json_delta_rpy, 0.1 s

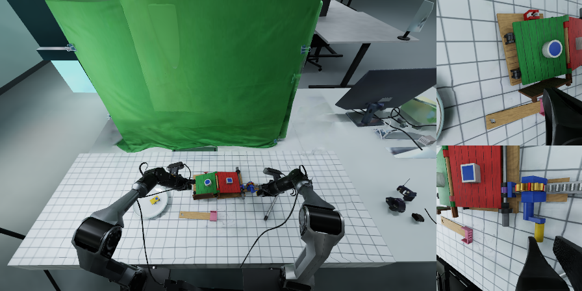R 342 -237 76, 10 52 -85, 12 -85 -51, 26. L 345 115 129, 24 -44 -87, -8 -90 43, 0. Camera -58 -43 899, 65 2 -76, 2 -100 -1

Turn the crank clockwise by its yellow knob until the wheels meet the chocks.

{"right": {"position": {"x": 0.8, "y": 1.2, "z": -2.5}, "grip": 0.27}}
